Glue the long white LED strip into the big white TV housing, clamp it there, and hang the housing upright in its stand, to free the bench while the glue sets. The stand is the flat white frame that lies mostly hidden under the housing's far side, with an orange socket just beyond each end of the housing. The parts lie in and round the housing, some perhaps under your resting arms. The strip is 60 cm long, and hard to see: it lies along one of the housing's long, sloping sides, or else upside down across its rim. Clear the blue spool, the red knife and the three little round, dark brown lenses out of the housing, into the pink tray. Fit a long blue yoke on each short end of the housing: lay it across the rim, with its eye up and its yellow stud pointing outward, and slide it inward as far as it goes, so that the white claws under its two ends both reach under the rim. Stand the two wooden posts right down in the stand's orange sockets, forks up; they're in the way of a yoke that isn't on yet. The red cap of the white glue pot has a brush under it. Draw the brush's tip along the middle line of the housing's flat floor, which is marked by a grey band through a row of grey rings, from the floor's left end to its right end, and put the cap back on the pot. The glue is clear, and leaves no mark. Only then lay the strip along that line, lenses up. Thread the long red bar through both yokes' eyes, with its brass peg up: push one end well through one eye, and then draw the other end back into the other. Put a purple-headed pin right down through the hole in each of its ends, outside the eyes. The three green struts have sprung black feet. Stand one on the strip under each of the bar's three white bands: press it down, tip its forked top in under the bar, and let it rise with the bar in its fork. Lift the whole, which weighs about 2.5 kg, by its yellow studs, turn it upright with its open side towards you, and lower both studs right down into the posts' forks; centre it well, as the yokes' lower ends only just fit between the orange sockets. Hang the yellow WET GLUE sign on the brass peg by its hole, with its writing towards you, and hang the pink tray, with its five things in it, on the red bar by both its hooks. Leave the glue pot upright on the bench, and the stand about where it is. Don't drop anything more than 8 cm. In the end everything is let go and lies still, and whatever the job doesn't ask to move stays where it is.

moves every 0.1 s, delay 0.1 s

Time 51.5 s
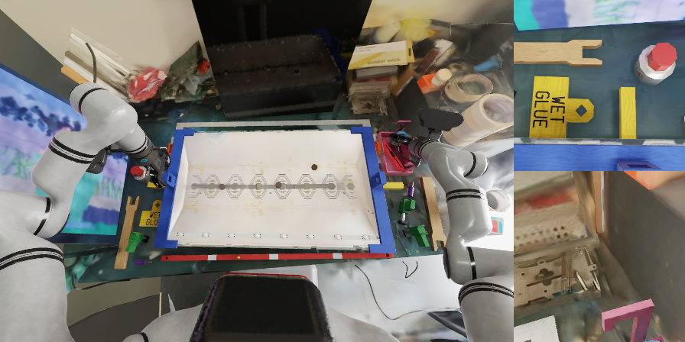C570 R619677344519576562595502468044e590607241 L420650304484599500502501600055e403580263

R498502499
R498502499
R498502499
R498502499
R498502499
R499502499
R499502499
R499502499
R500502498
R500502498
R500502498
R501502498
R502501498
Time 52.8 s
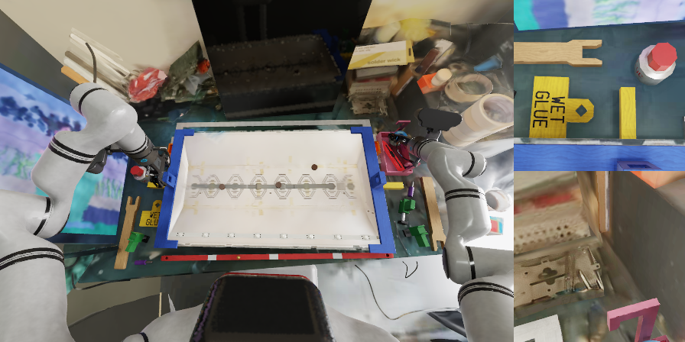C570 R618677344518576562595503468044e590607241 L420650304484599500502501600055e403580263

R502501498
R502501499
R502500500
R502499500
